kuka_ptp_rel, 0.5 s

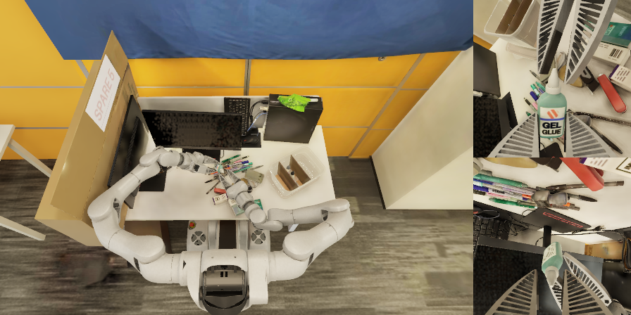R joints -18 -58 -123 -132 -127 -12 55, 507 7 175, 83 46 -30, -51 85 -11, 34. L joints 24 61 76 -97 -5 -13 -46, 559 55 156, 22 -64 -73, -72 40 -57, 35. Camera -130 -25 1473, 49 -2 -87, -3 -100 1

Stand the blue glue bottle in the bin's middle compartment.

R: PTP_REL {A1 -0.18, A2 1.53, A3 0.88, A4 1.97, A5 1.13, A6 -0.30, A7 -0.61}
R: GRIP(36.4)
L: GRIP(30.3)
